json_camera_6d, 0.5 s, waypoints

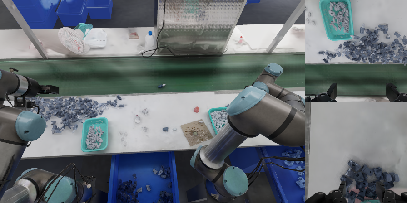R 607 7 1106, -1 55 84, 9 83 -54, 58. L -471 -42 761, -2 8 100, -100 3 -2, 87. Camera 1047, 1 -55 -84
{"right": {"position": [0.607, 0.007, 1.106], "rotation": [0.995, -0.071, 0.063, 0.094, 0.833, -0.545], "gripper": 0.058}, "left": {"position": [-0.471, -0.042, 0.761], "rotation": [0.035, 0.996, -0.077, -0.999, 0.033, -0.020], "gripper": 0.087}}

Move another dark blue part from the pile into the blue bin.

{"right": {"position": [0.612, 0.025, 1.116], "rotation": [0.826, 0.479, -0.298, -0.564, 0.687, -0.459], "gripper": 0.057}, "left": {"position": [-0.471, -0.042, 0.761], "rotation": [0.035, 0.996, -0.077, -0.999, 0.033, -0.020], "gripper": 0.088}}
